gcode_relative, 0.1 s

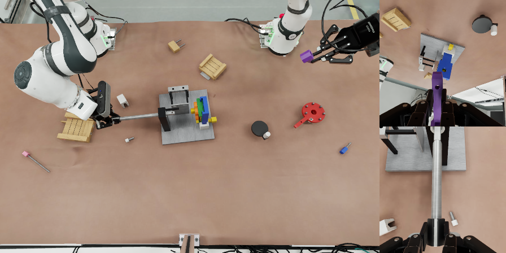R 514 -291 175, -4 33 -94, 99 12 0, 26. L 387 428 381, 13 -77 -63, 92 33 -21, 16. Camera 827 30 932, -34 -2 -94, 0 100 -2

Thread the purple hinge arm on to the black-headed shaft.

T1 G91 G1 X0.0 Y0.0 Z0.0 A0.0 B0.0 C0.0 S0.0
T2 G91 G1 X0.5 Y-10.6 Z0.3 A-1.2 B1.3 C1.1 S0.0
